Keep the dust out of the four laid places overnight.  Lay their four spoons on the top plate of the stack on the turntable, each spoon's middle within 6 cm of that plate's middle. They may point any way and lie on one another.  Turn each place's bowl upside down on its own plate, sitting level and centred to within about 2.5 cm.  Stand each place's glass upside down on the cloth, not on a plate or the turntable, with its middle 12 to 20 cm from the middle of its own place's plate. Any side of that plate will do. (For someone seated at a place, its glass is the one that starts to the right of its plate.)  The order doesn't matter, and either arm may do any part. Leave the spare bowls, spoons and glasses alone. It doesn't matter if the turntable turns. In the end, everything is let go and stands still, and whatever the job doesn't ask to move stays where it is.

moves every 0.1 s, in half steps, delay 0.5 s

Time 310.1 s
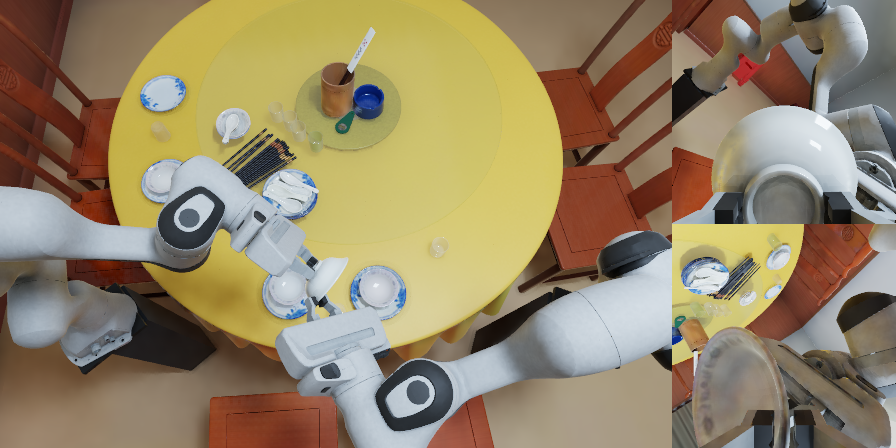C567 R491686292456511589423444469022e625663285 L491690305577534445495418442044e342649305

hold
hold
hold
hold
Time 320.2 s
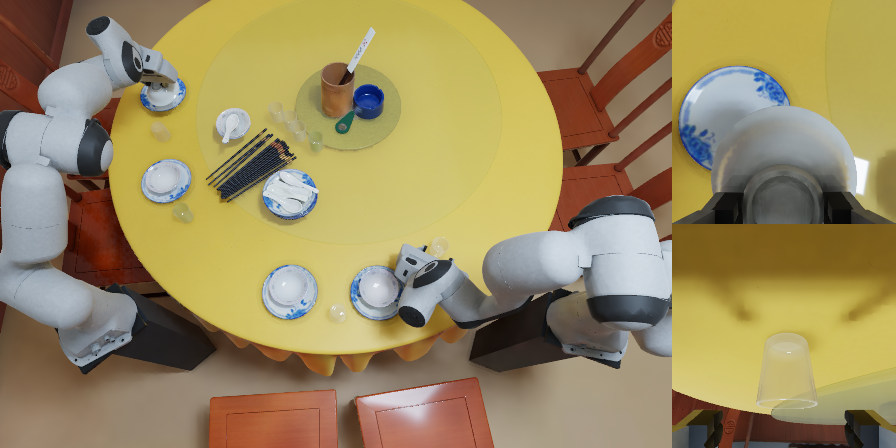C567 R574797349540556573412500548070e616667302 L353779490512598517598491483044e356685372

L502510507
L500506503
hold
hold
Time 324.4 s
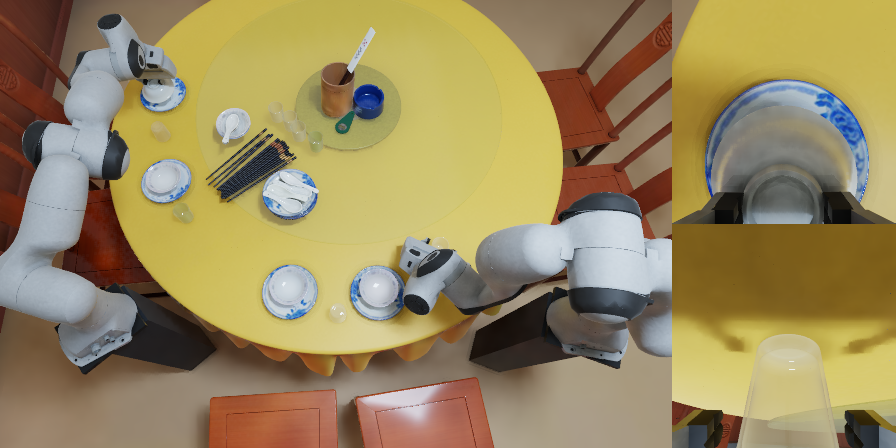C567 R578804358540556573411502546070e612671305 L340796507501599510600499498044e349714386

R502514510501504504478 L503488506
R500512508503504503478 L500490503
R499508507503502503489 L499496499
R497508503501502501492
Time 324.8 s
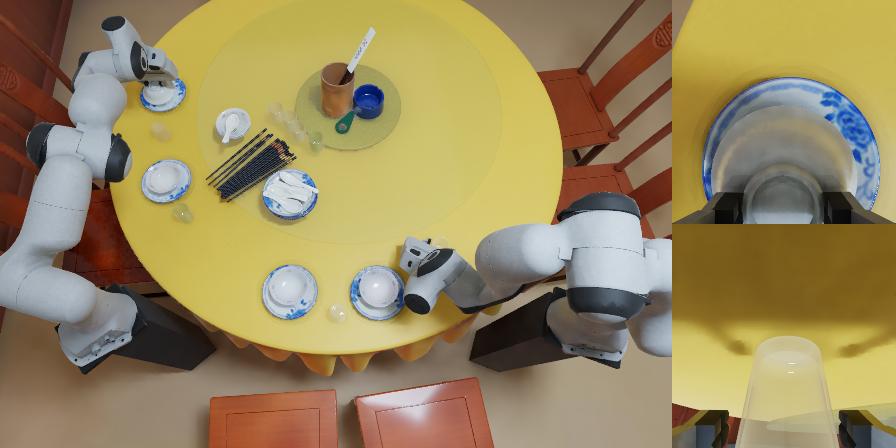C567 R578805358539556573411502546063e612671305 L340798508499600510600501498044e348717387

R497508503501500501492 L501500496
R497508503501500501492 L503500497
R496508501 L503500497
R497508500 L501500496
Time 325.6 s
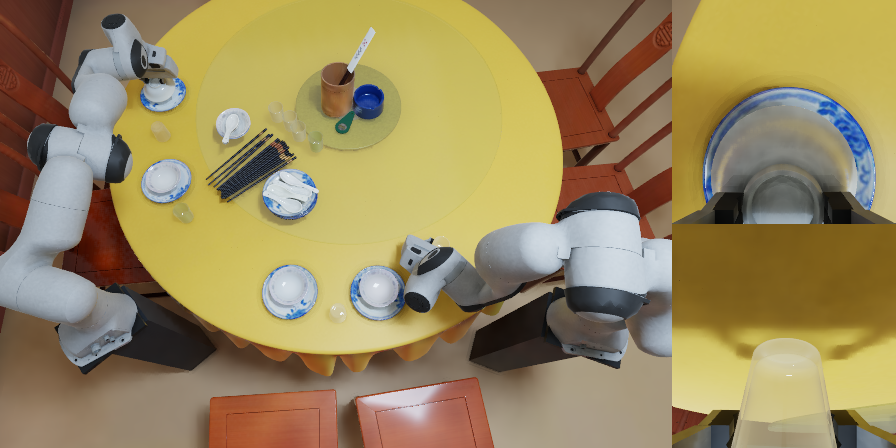C567 R579805359539556573412500547050e612672306 L341797509499599511600501498044e348719387

R497492500489500506490
R497486500486500509490
R497482497483500509490
R503478494482498507490 L503496500
R506472491482498505490 L501496499
R507468490482498505490
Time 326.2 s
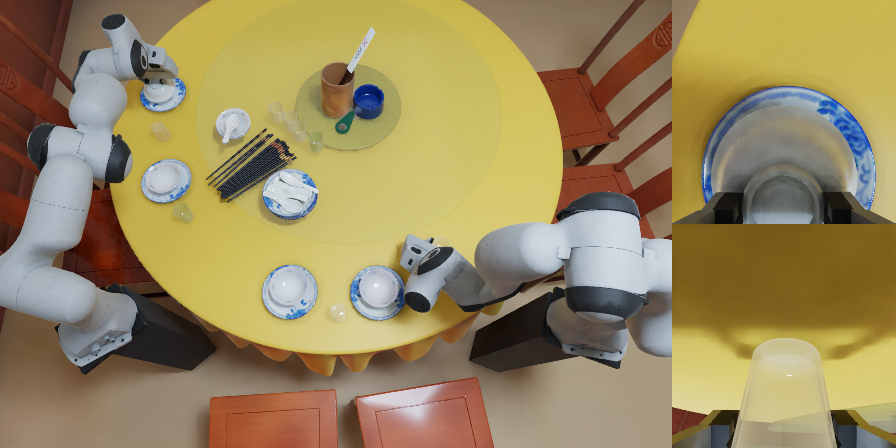C567 R579805360539556573412500547050e612672306 L341797509500599511600501498044e348719387

R507468490486498503490
R507468490490498502490
R507470490493498499490
R507472490494498497490
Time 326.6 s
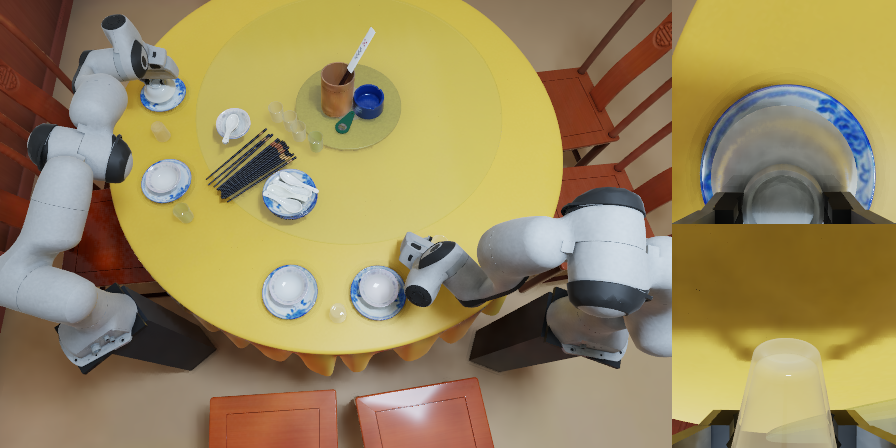C567 R577805361537561570412498548049e613670307 L341798509500599511600501498044e348719387

R508474491494498497490
R508476491494498497490
R507476493
R506482494
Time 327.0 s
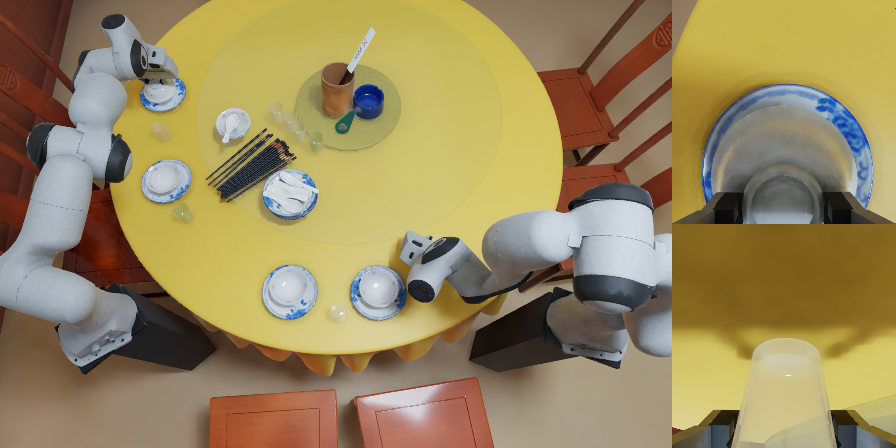C567 R577805360535565567412498548049e615668309 L341797509500599510600500498044e348718387

R504488496
R504496499
hold
R501504501
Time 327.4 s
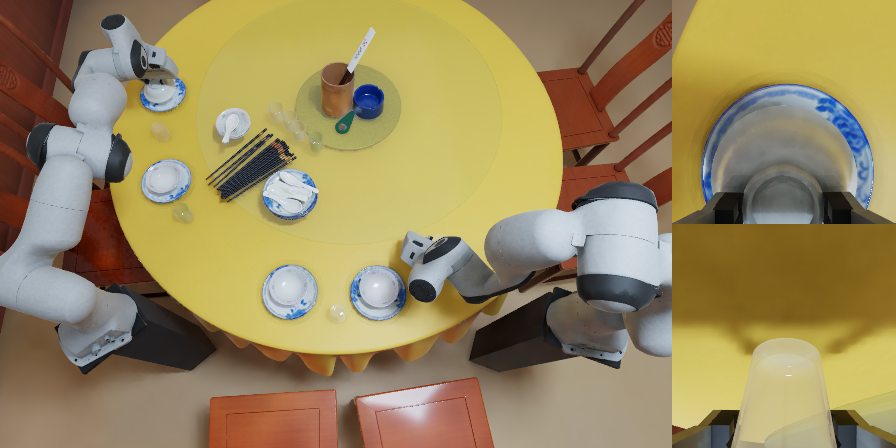C567 R577804360535566567412499547049e616668309 L341797509500599511600500498044e348718387

R499504501
R499504501
R496504501
R496504501
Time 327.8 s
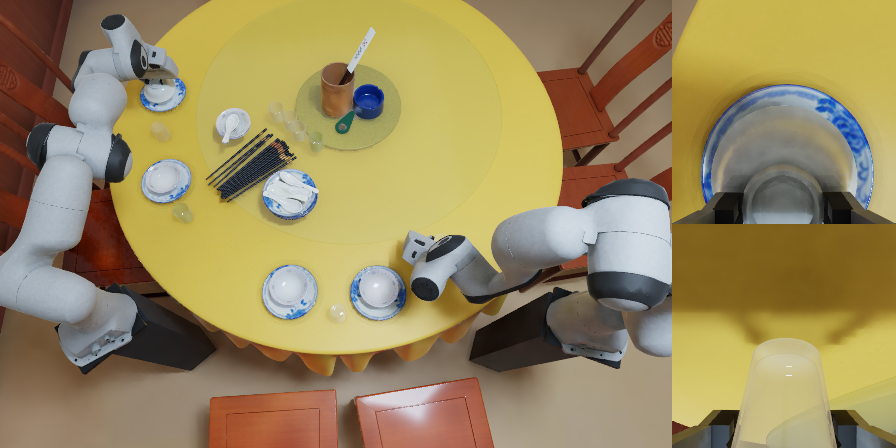C567 R578801359534567565412500547049e619665309 L341797509500599511600500498044e348718387

R496504501
R496504501
R494504500
R494504500
R494504500
R496502501
R496502501
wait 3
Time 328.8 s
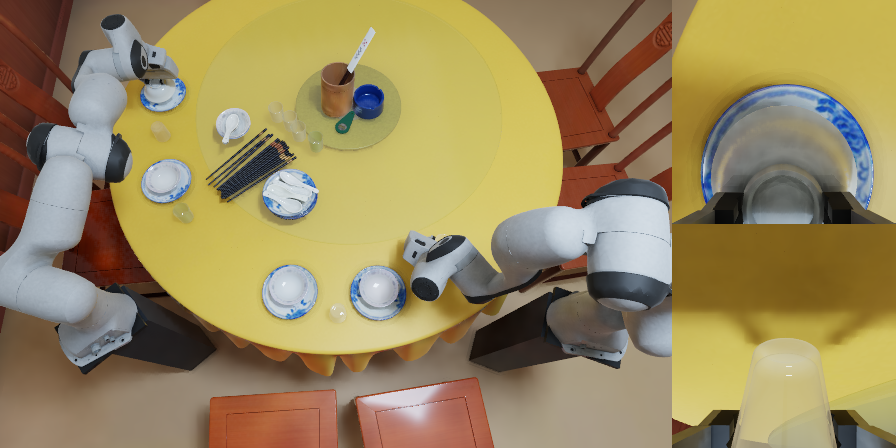C567 R579801359535567565412500547049e619665309 L341797509500599511600500498044e348718387

hold
hold
R501498499494500503490
R501496496489500506490
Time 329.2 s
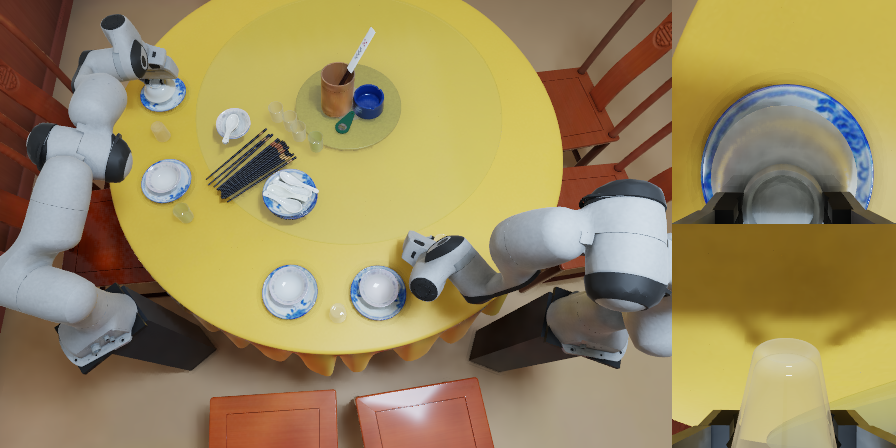C567 R578801359535567566412500547049e618666309 L341797509500599511600500498044e348718387

R501492490475500512490
R501486487463498517490
R505480480454498522490
R512472476448496525490
R515472467445496528490
R518474462445494528490
R519478457447494529490
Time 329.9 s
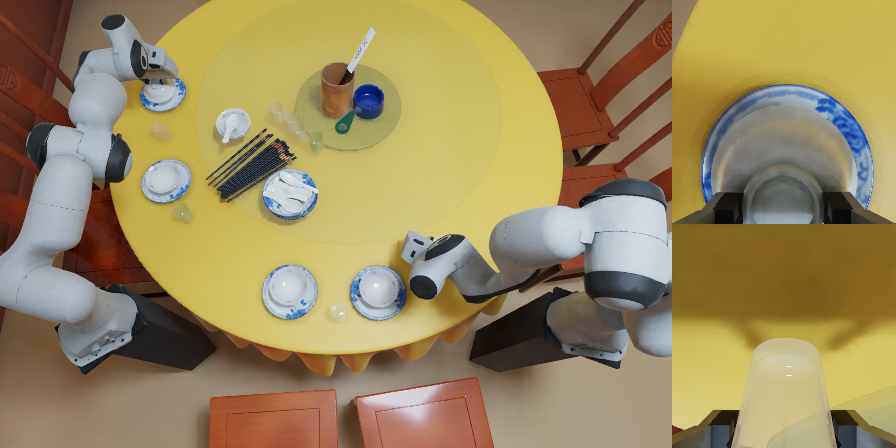C567 R577802359534571562412501548049e619665310 L341797509500599511600500498044e348718387

R518482456447494529490
R516488455448494530490
R516490455450494532490
R516494457452494532490 L501506501
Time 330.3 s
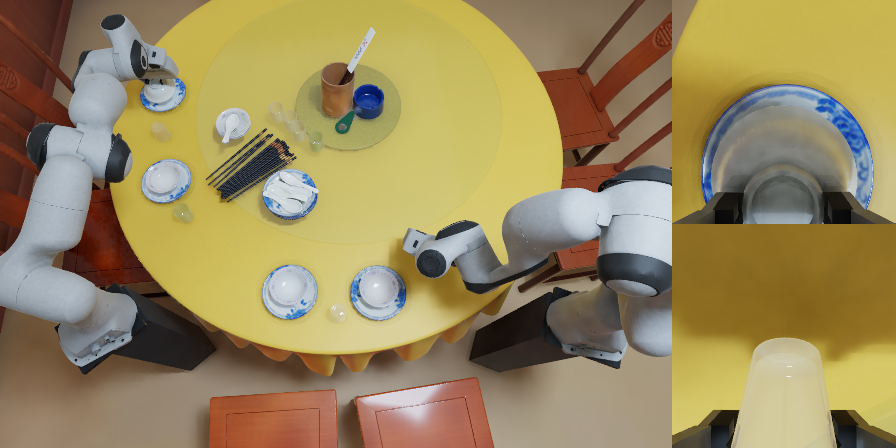C567 R576802357528584546412503548049e624662313 L341797509500599511600500498044e348718387

R518496462454492530490 L504512501
R516500466455492532490 L504524501
R517502471458492532490 L507534501
R515508479459494533490 L506540503
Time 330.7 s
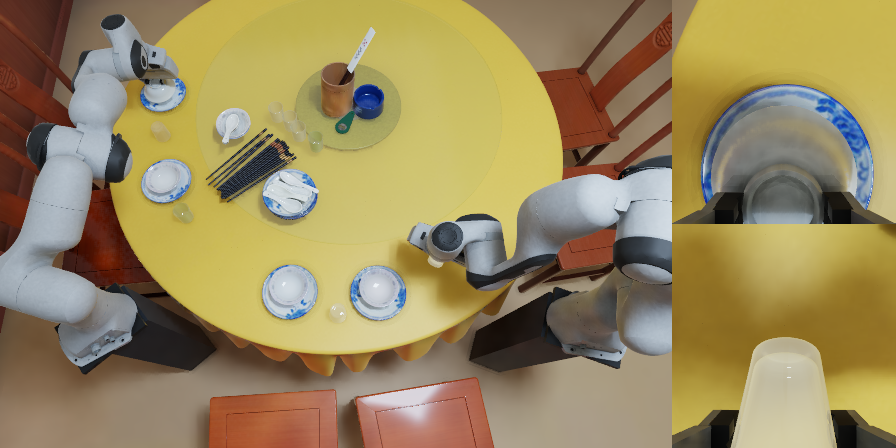C567 R576801351515597517412505547049e631659318 L341797509500599511600500498044e348718387

R515516484461494532490 L504540504
R514526486461494529490 L503532506
R513534487461494526490 L502524507
R504538493466496523490 L500514508
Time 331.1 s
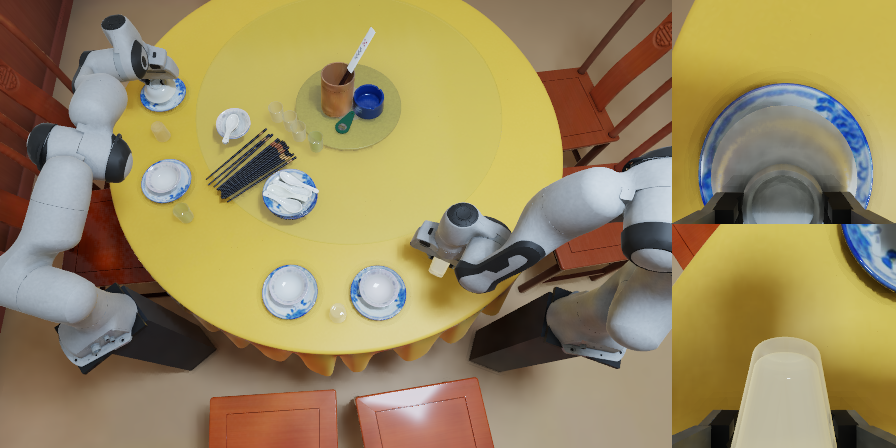C567 R577803345503600492411506546049e634658322 L341798509500599511600500498044e348718387

R497540497472496520490 L500508508
R496534501482496513490 L500506508503500500514
R496528501490498507490 L502508507501500501514
R497518503496498504490 L502508507501500501512
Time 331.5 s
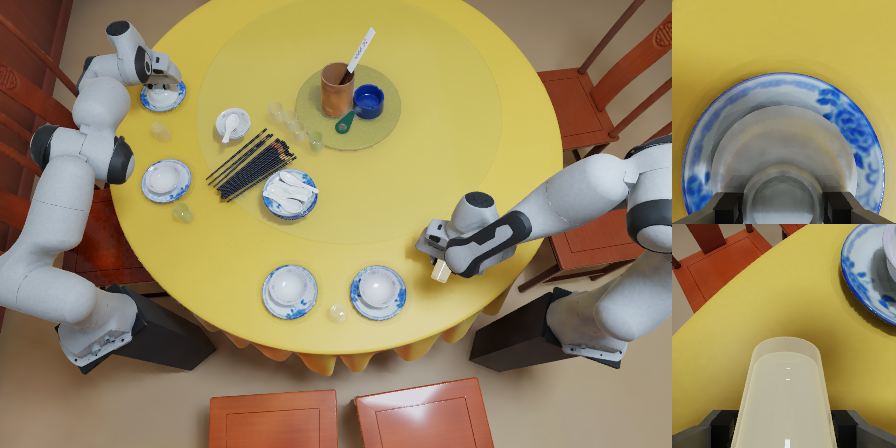C567 R578804340486593467410502543049e638660331 L342803508500599510600501497044e349720387

R500510503 L500508506
R503504506503498503514 L500496503
R506502506503498503513 L499482501500500500500
R506502506508498500511 L498454487499500496500
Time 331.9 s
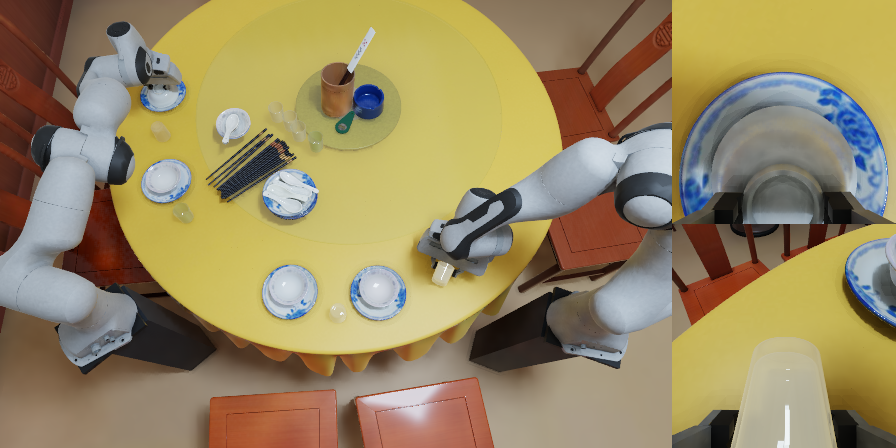C567 R579809338479586454409501542049e639664341 L342803508500599511600501497051e349721387

R507502507513498498500 L498430470497500494500
R507502507514498497500 L498426465496500493500
R509500503521498493500 L500424436494500489492
R508498500528498488500 L503430411493500487492
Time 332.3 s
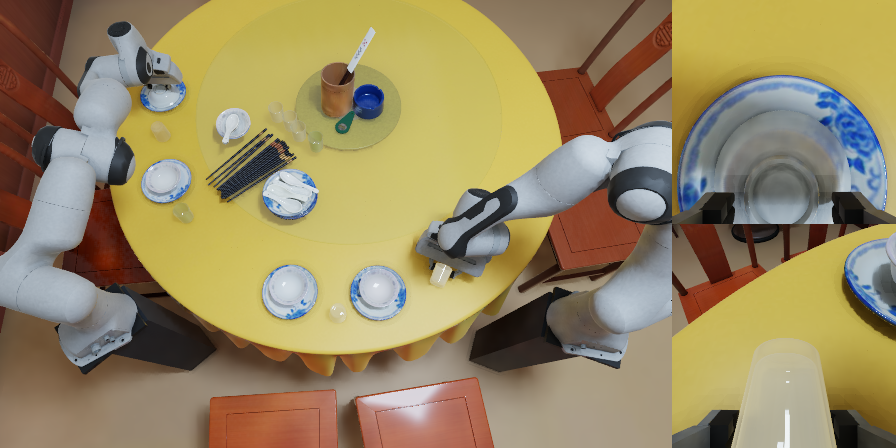C567 R578810338479585452409501542057e639666343 L342803509499599511600501497054e348721387

R511496497532500484500 L507436390491502486500
R517492497538498481500 L508446374491502486500
R518488498538498481500 L511454363490502485494
R520486503541498481500 L511460354491502483494
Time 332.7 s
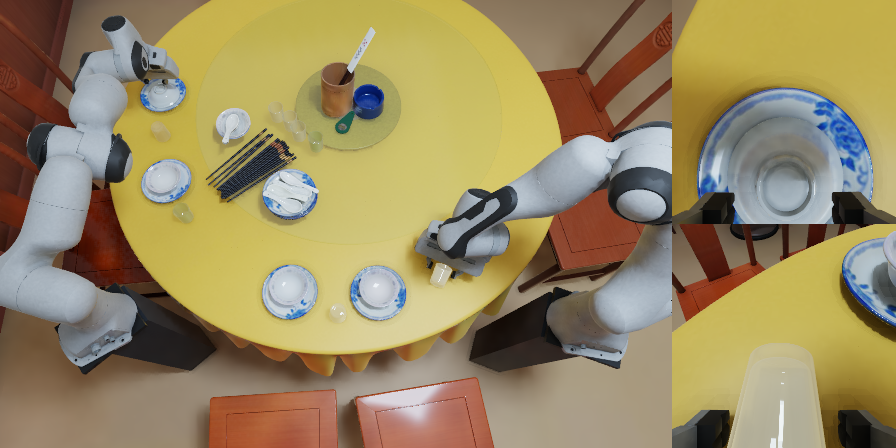C567 R577810339478586454409500542062e638666343 L341796509501599513600500497052e349716386

R520484505532500487500 L511472377493500487500
R518484504531500488500 L510476375494500486496
R518484507530500490500 L512480373494502486495
R518484507531500488500 L509482364496502485500
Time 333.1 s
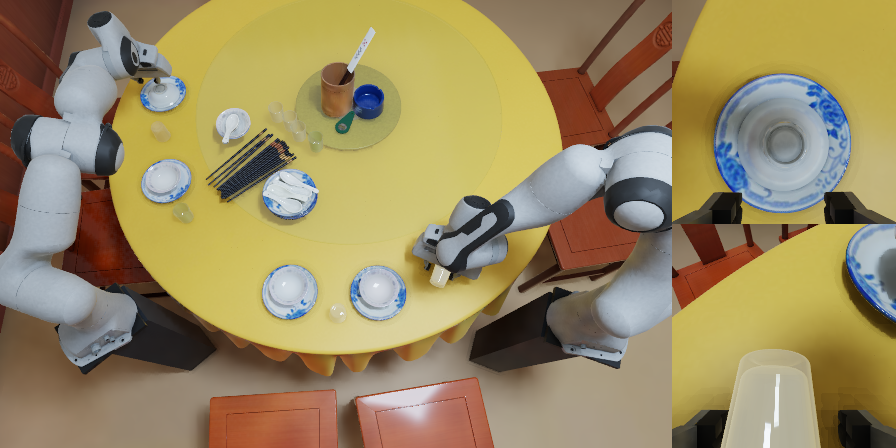C567 R576811337483591463409500542062e634665339 L340788501505599511600495497044e351702382

R516484504525500491500 L510482384496502487507
R513484501525502491500 L511484380496502487500
R513484501527502493500 L512484375496502487500
R514484503530500493500 L512488367497502486500
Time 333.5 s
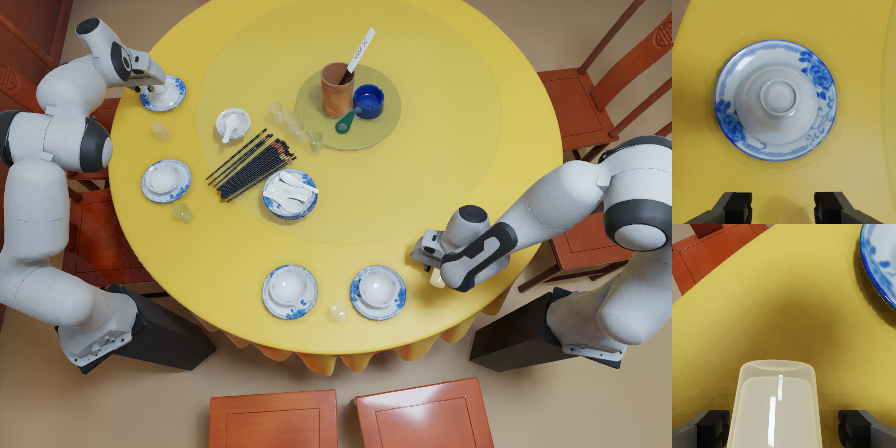C567 R576811337490596475409501541062e631664331 L340785488510599508599490497031e352688375

R511484500524500495500 L513490387497502489500
R511482497524500495500 L511492382497502486496
R510482498524500495500 L512494378497502486500
R510482498524502495500 L511496368497502486500
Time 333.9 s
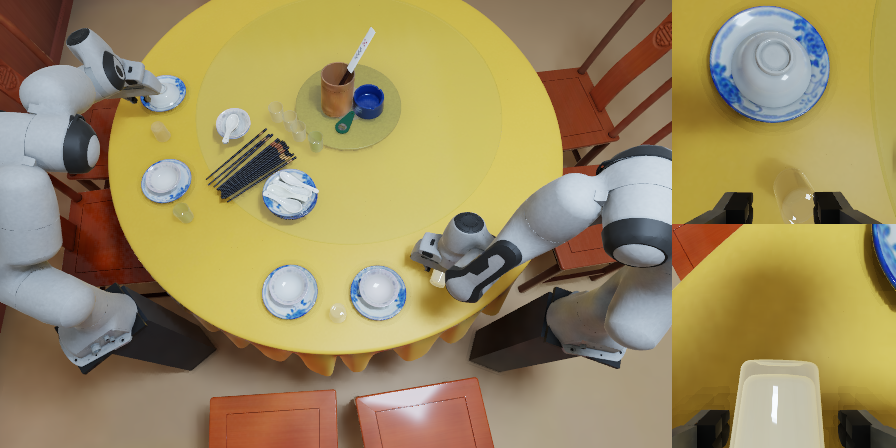C567 R576811337495599485409502541062e628663324 L340783476515599507599485497034e351679369

R510482496518502498500 L511494388497502489500
R508484491518500498500 L514498385497502489500
R508486494520500497500 L514500382498502487500
R510488496523500494500 L515506372497502486500
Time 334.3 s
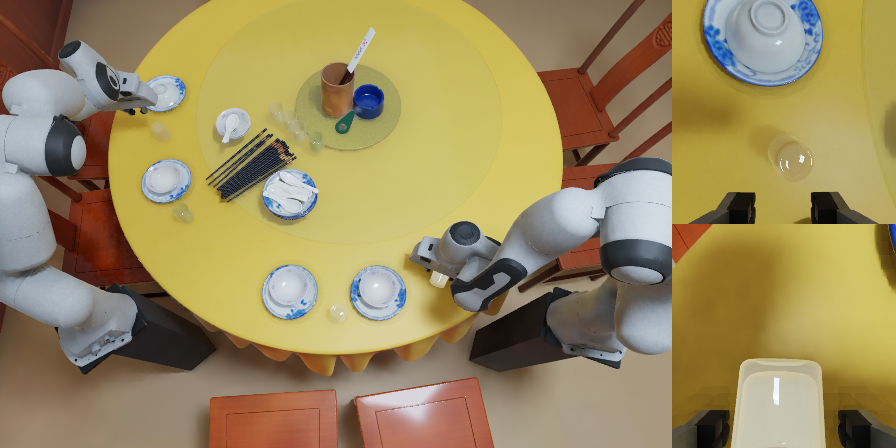C567 R577811338500600495409502541062e625663317 L340783465519598505598481497029e350672362

R508490494518500495500 L514504391498502487500
R508496491520500494500 L514510388498502487500
R508500494521502493500 L515516387498502487500
R510502496523502491500 L514522380497502486500
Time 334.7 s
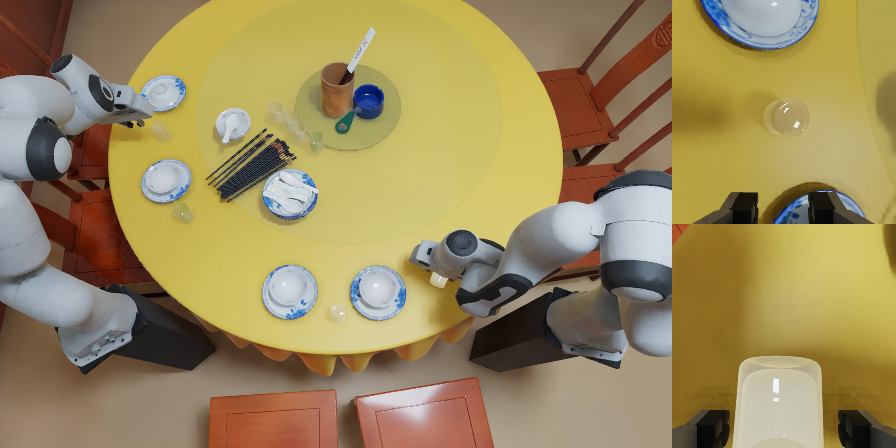C567 R577810338504600504409502541062e624662311 L340784453524597503597476497028e347666356

R507502496518500493500 L513518398497502489500
R504502496521500493500 L511522408497502489500
R503502500521500493500 L512522419498502490500
R500500503521500493500 L512526425498502490500
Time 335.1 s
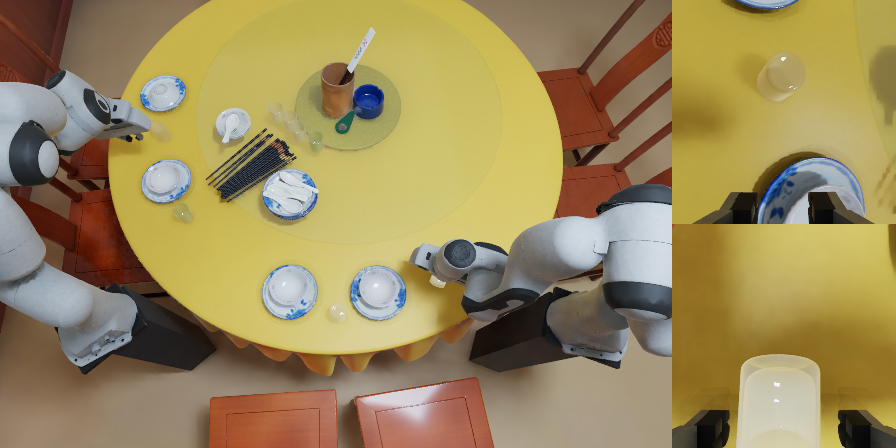C567 R576809337506599513409501541062e623662303 L341786441528596502596472497028e345662351

R496500501520500494500 L512526431500502492500
R496500501518500495500 L510522438500502492500
R496500504515500496500 L509516448498502493500
R497500503518500495500 L508514455
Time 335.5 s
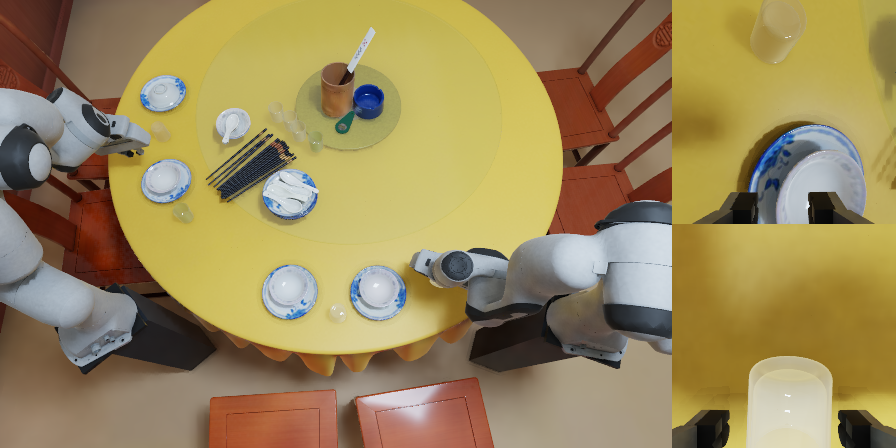C567 R578809336510597521409501541062e622664296 L342790430533595500594467497028e344660349

R499500504520500494500 L507514462
R497500503523500494500 L507516462
R496502501524498493500 L507518462499500496500
R496502501524498493500 L505522463
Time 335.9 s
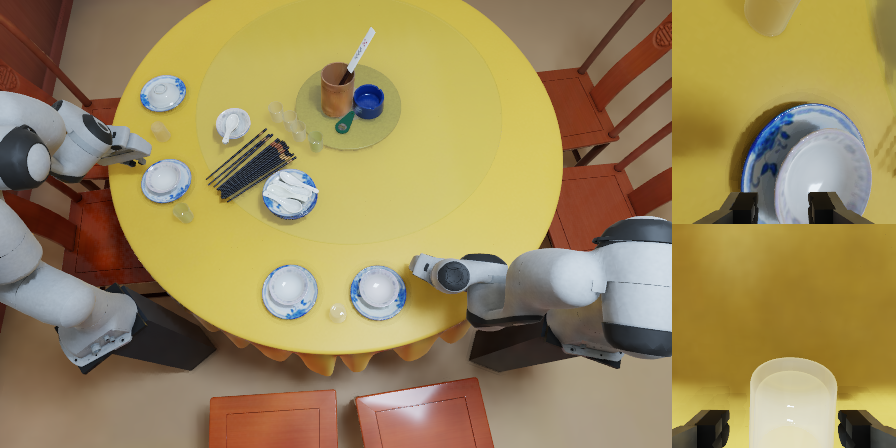C567 R578810336514595527409501541062e620665290 L343795424536593500593464497028e344660349

R494502503523498494500 L505520466
R494500506517500497500 L502518469
R496496507513500498500 L502512472
R497494509508500500500 L504510473
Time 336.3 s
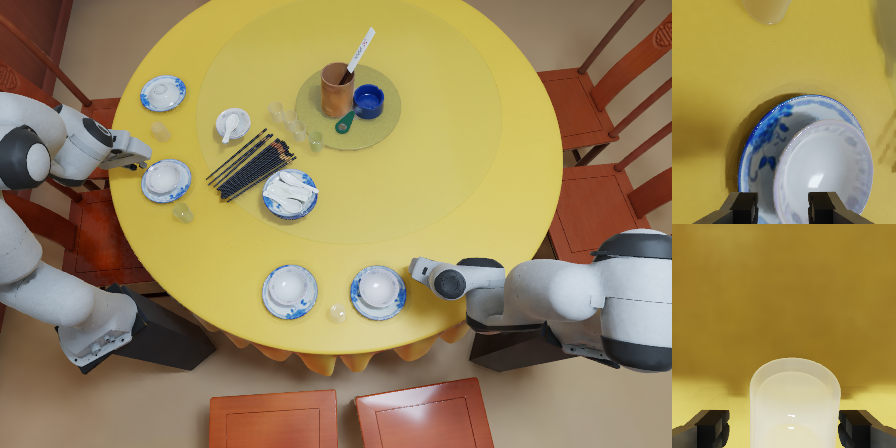C567 R578810336517593533409501542062e619667285 L343796422537593500593463497028e344660349

R497492509507500501500 L502508475
R497492506507498501500 L502508475
R499494501 L503506477
L503502483
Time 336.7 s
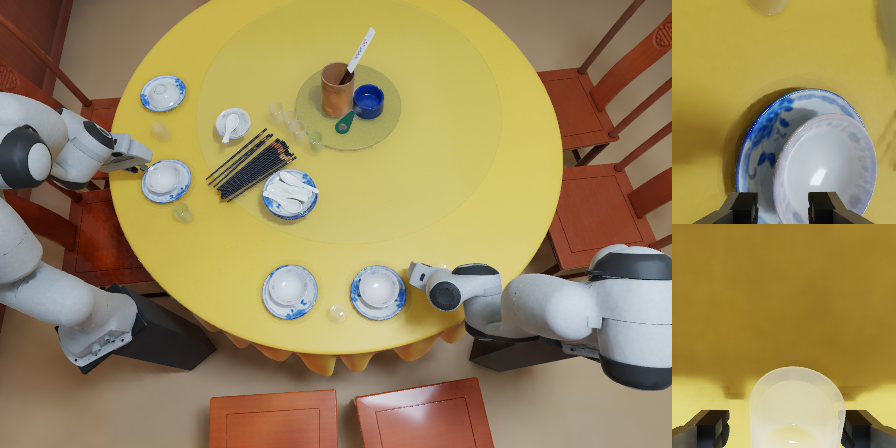C567 R578811335520590540409502542062e618670280 L343797421538592500592462497028e344661349

L503498491
L503494497
R504502501 L501492501
R503500503 L501492501
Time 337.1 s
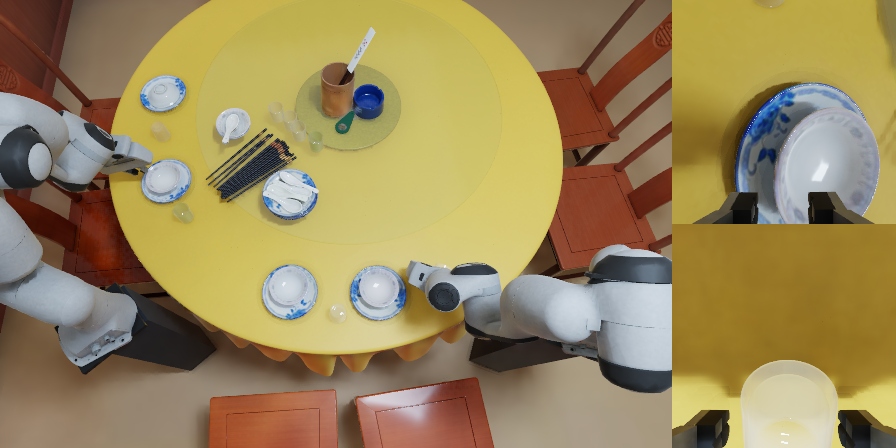C567 R577810336520588542409501541062e618670278 L344799419538592499592462497028e344661349

L500494500
L500496500
hold
hold
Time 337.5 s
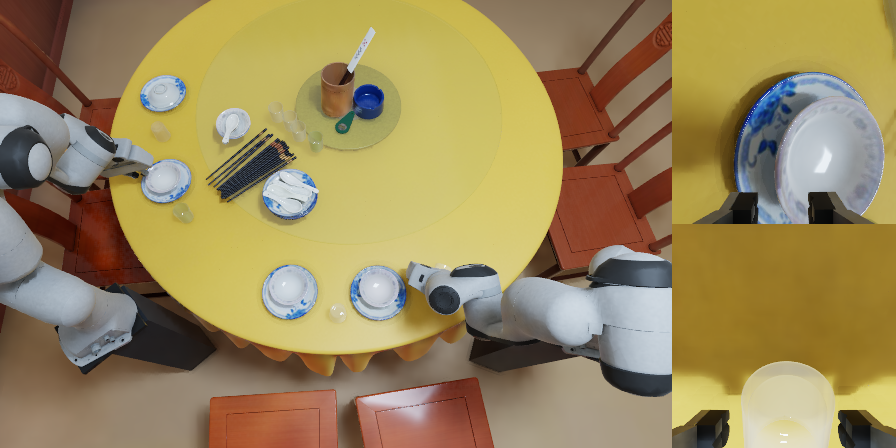C567 R577810336519588544409500541062e619670277 L344800418538592498592462497028e344661349

hold
hold
R500504497511500494500 L503506503
R501506496524500490500 L503510506
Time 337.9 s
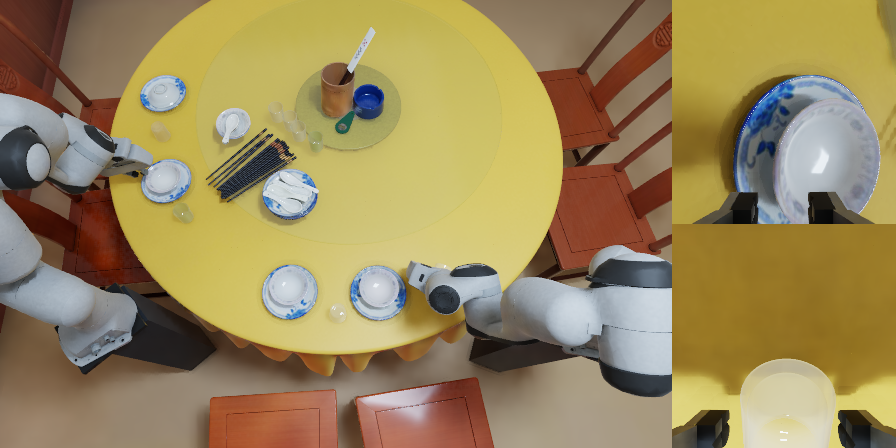C567 R577810336520588544409500541062e618671277 L344799418538592499592462497028e344660349

R499508496528500488500 L507522510
R491508494530500490500 L509532511
R486508500523500491500 L510546513
R486506506515500496500 L511554511
R487502510510500498500 L512558514
R489500509 L512556517
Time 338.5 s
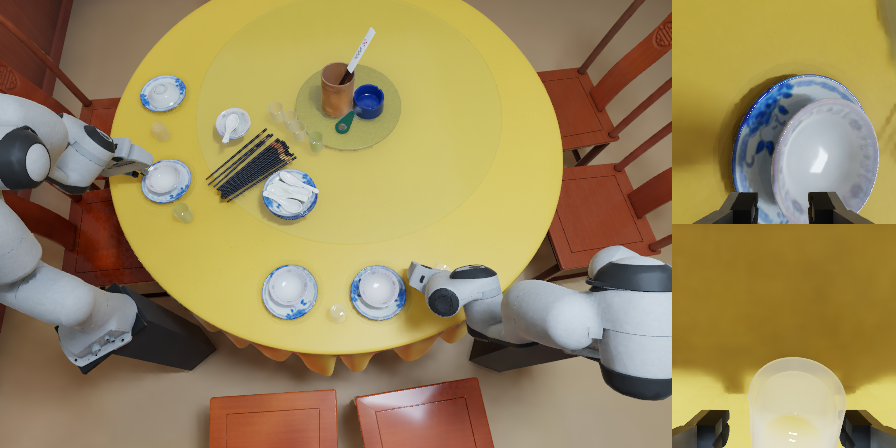C567 R578810336521586546409501541062e619671276 L344799418539592499592461497028e344660349

R492498506 L507548518
R492498503 L505540518
R493500502503500500477 L502532518499502501495
R494500500501500499477 L499528518500502500495
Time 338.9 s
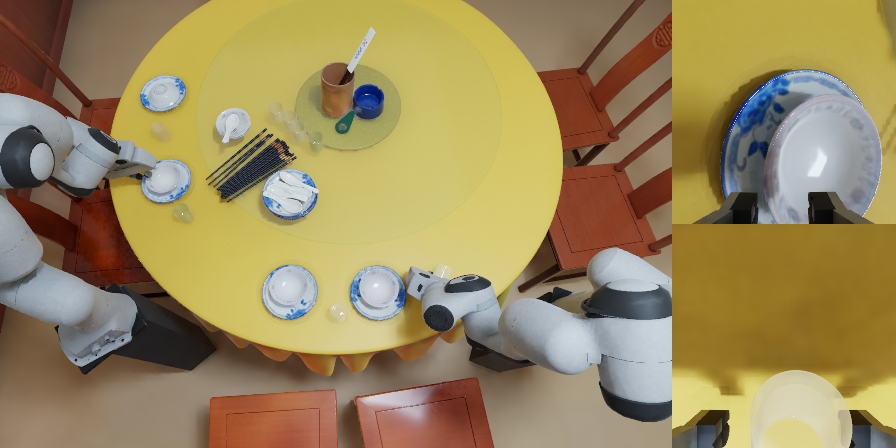C567 R578811334525580555409500541062e618675268 L346802417540592500592460497028e345662351

R499502499501500499491 L499524518
R500502500501500499492 L500522517500500500505
R501502499500500500492 L500520517
R501502499500500500492 L500518514
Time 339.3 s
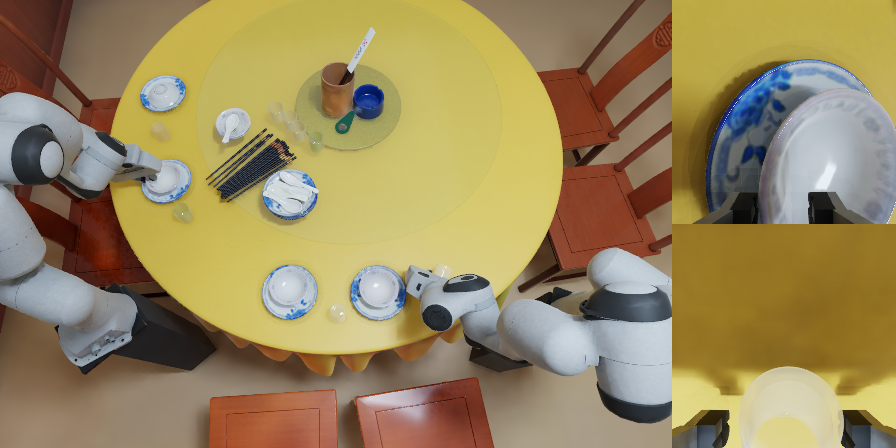C567 R577811335525579556409500541055e618676268 L348806417539592499592461497027e347664354

L499518516499500501479
L499518516499500501479
L499518513499500501492
L499518507499500501493
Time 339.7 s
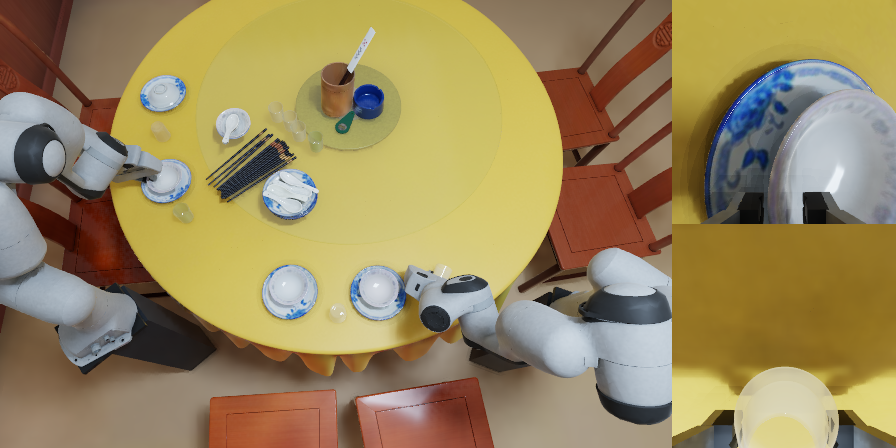C567 R577811336526578557409500541047e617677267 L348807417540592499592460497022e347665355

L497516503499500501493
L496516501497500503493
L497514500
L497514500
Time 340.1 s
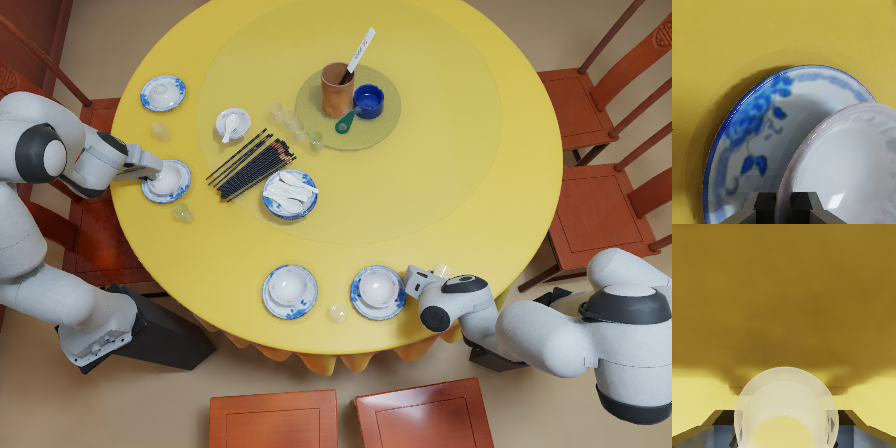C567 R577811336526578557409500541047e617677267 L348808418540592500592460497008e347665356

L497514500
L497514500
L496510499
L496506499
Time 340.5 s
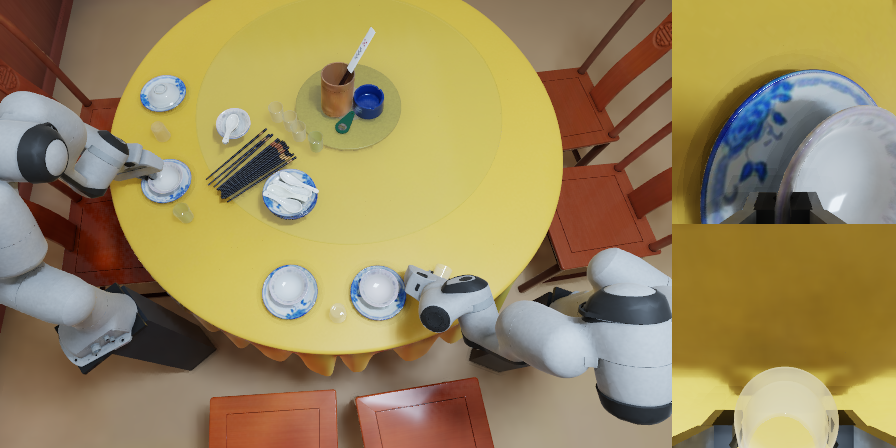C567 R577811336526578557409500541047e617677267 L348808419540592500592460497007e347666356

L496492499
L496478499
L496462499
L496450499
L497442497
L500444492
L503448486
L503454480
L505456477
L505456477
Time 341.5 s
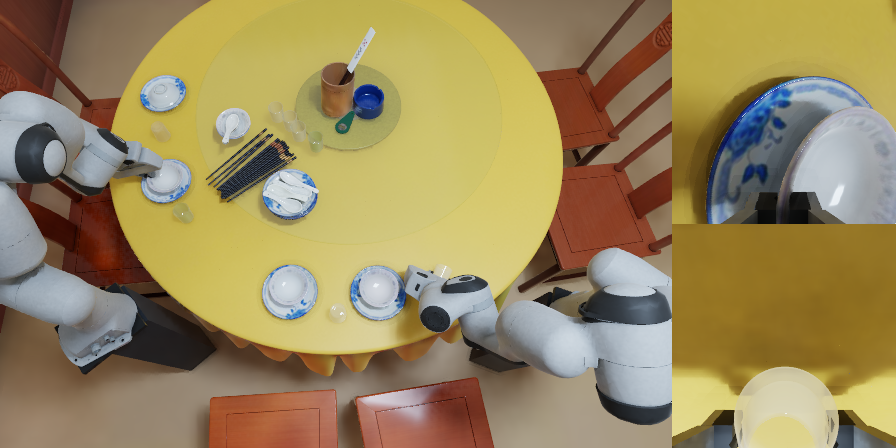C567 R577811336526578557409500541047e617677267 L348806421539592500592461496006e347665355

L508454477
L508458477
L508464477
L507470479
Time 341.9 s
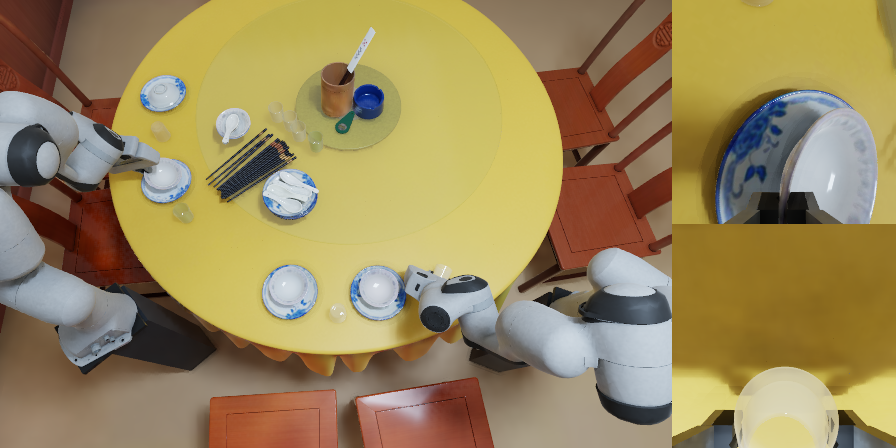C567 R577811336526578557409500541047e617677267 L347801422538593501593462496004e346663352

L505474477
L505476477
L505478480
L504482487
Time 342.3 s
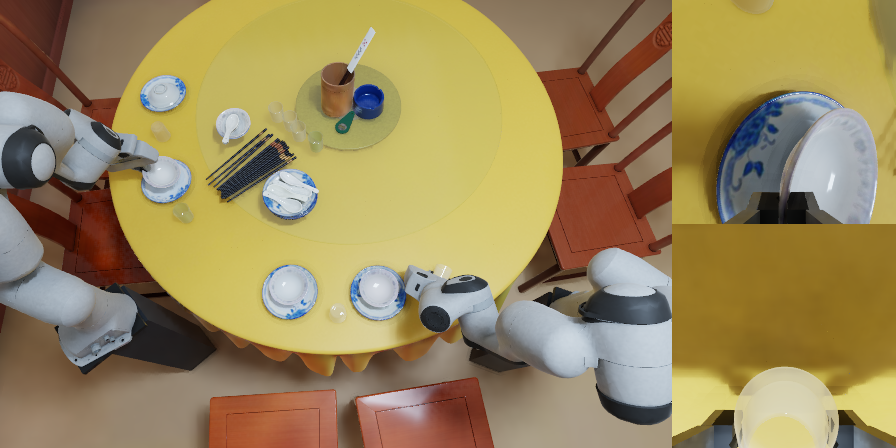C567 R577811336526578557409500541047e617677267 L347799422538593501593462496004e345661350

L503490494
hold
hold
L499506501
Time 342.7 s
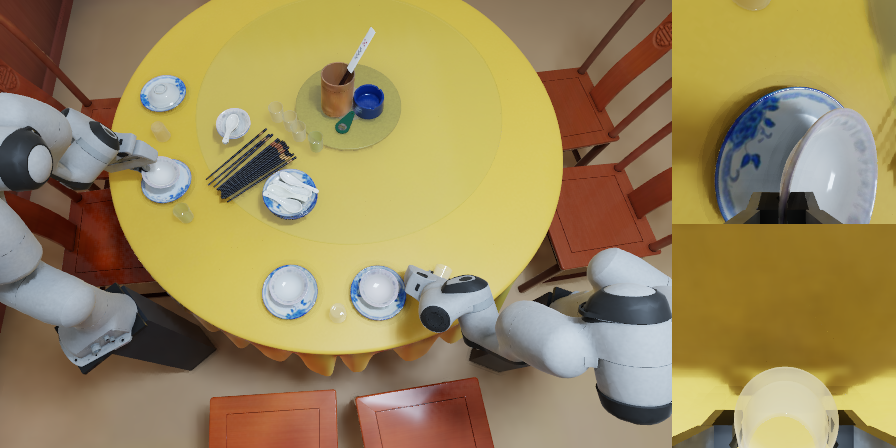C567 R577811336526578557409500541047e617677267 L348797420538592499592462497004e345660348

L499506504
L499506504
L499506504
L499506504
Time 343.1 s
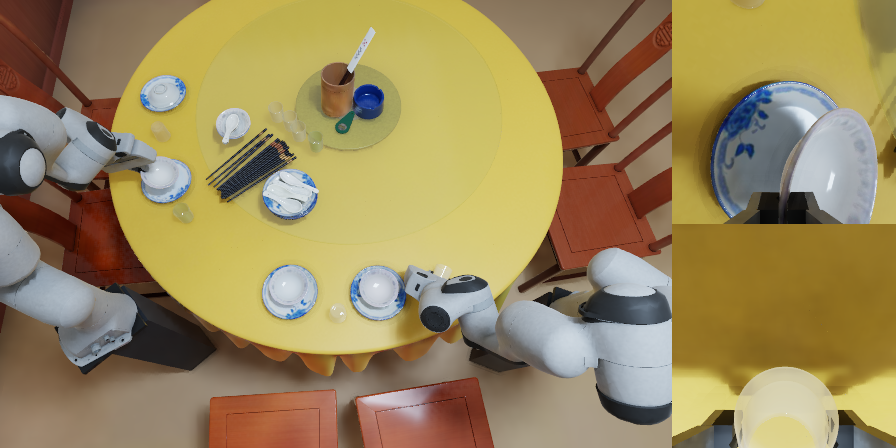C567 R577811336526578557409500541047e617677267 L348795419539592499592461497004e344658346

L499506504
L499506504
L499506504
L499504504
L500502506
L500500506
L500500506
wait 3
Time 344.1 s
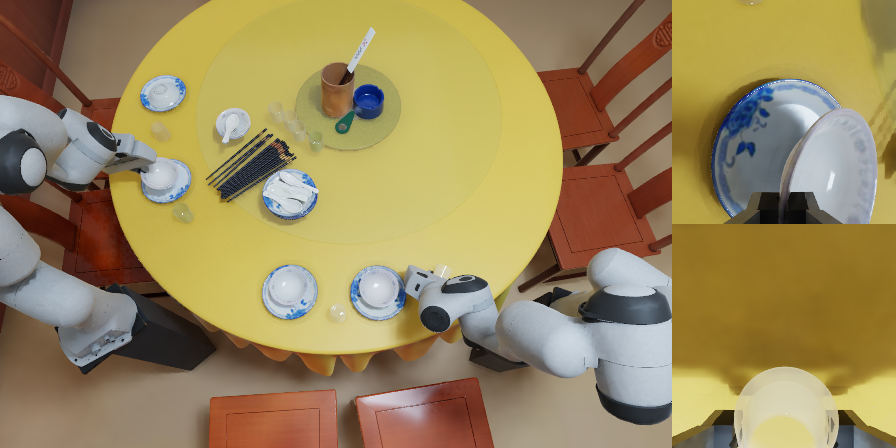C567 R577811336526578557409500541047e617677267 L348795419539592499592461498004e344659346

hold
hold
L506484497
L508468494500498500497
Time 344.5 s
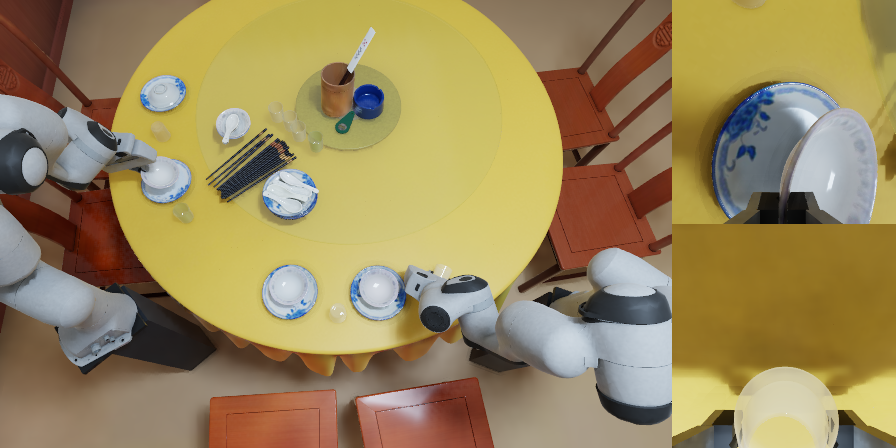C567 R577811336526578557409500541047e617677267 L348795419539592499592461498004e344659346

L524442490500494503497
L538418484499492504497
L544410478500490503497
R501496499 L555410467501488501497
R501492499497500500490 L562416457501488501497
R501488499496500501490 L566422450500488503497
R501488499 L550442457503490503497
